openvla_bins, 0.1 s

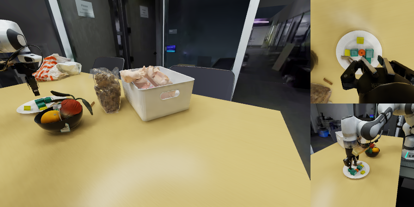R -681 -61 732, -1 90 43, -73 -30 61, 55. Camera 341, -2 -89 -46

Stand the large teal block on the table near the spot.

128 128 128 128 128 128 162
